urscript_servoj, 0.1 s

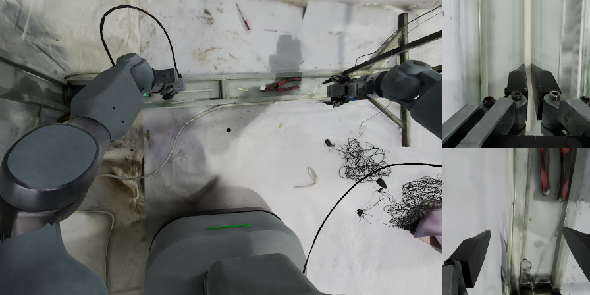R joints 18 42 -98 63 19 0 -38, 528 -415 152, 15 3 -99, 97 17 15, 73. L joints 3 -70 91 -32 -44 -4 38, 549 178 21, 9 -33 -94, -99 -9 -7, 6. Camera 338 141 859, -3 -18 -98, -1 -98 18
servoj([0.3089, 0.7328, -1.7132, 1.0978, 0.3231, 0.0078, -0.6637]) # right
rq_move(72) # right
servoj([0.0511, -1.2154, 1.5798, -0.5640, -0.7737, -0.0646, 0.6599]) # left
rq_move(240) # left

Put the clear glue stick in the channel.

rq_move(70) # right
servoj([0.0641, -1.2312, 1.5804, -0.5292, -0.7726, -0.0831, 0.6693]) # left
rq_move(208) # left
